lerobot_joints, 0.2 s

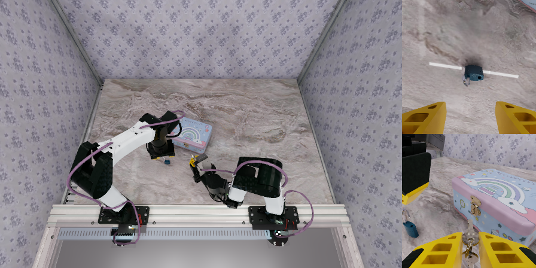R joints 73 111 21 81 41 5, 212 18 84, 84 52 -13, 53 -85 2, 13. L joints -33 91 66 -64 0 -43, 229 152 86, 0 0 -100, 16 -99 0, 43. Camera -164 -8 945, 50 0 -86, 0 -100 0
{"right_j1.pos": 72.9, "right_j2.pos": 110.6, "right_j3.pos": 20.9, "right_j4.pos": 80.7, "right_j5.pos": 40.7, "right_j6.pos": 4.5, "right_grip.pos": 14, "left_j1.pos": -33.4, "left_j2.pos": 91.4, "left_j3.pos": 65.9, "left_j4.pos": -63.9, "left_j5.pos": 0.3, "left_j6.pos": -42.7, "left_grip.pos": 46}

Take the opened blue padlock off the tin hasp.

{"right_j1.pos": 72.9, "right_j2.pos": 110.6, "right_j3.pos": 20.9, "right_j4.pos": 80.7, "right_j5.pos": 40.7, "right_j6.pos": 4.5, "right_grip.pos": 0, "left_j1.pos": -33.0, "left_j2.pos": 92.3, "left_j3.pos": 63.9, "left_j4.pos": -61.3, "left_j5.pos": 0.5, "left_j6.pos": -54.3, "left_grip.pos": 46}
